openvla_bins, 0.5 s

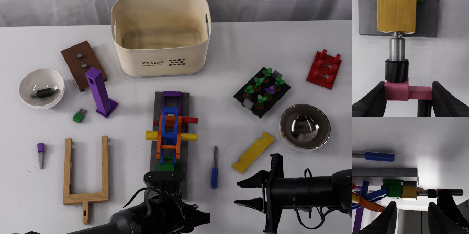R 144 163 889, -76 14 63, -18 89 -41, 32. L -11 221 907, 4 28 96, 100 -1 -4, 46. Camera 968, 0 -45 -89

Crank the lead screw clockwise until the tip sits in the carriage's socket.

128 128 128 128 128 128 84 127 132 126 129 129 130 137
